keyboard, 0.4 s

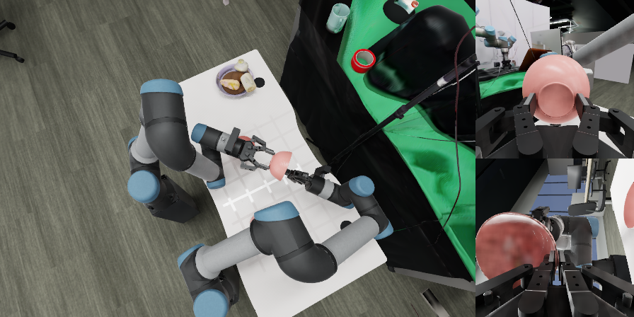R 177 1058 251, -91 -18 37, -17 98 8, 4. L 106 997 280, 93 2 -37, -37 -1 -93, 50. Camera 1267, -1 96 28, 100 1 0

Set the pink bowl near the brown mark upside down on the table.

R> d10 f2 s3 z23 L> a10 r1 w4 x40
